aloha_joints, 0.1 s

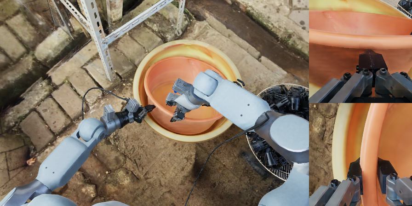R joints 29 82 -99 67 72 -31 -46, 451 56 259, -25 27 -93, 96 -3 -26, 18. L joints 75 -55 -18 -96 -39 13 25, 480 143 266, 70 -62 -35, -53 -78 32, 0. Camera 138 26 1332, 31 11 -94, 33 -94 0
[1.303, -0.959, -0.320, -1.682, -0.687, 0.223, 0.432, 0.00, 0.499, 1.425, -1.727, 1.169, 1.265, -0.544, -0.804, 0.18]

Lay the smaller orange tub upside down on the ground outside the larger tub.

[1.303, -0.959, -0.320, -1.682, -0.687, 0.223, 0.431, 0.00, 0.501, 1.424, -1.731, 1.173, 1.264, -0.549, -0.802, 0.00]
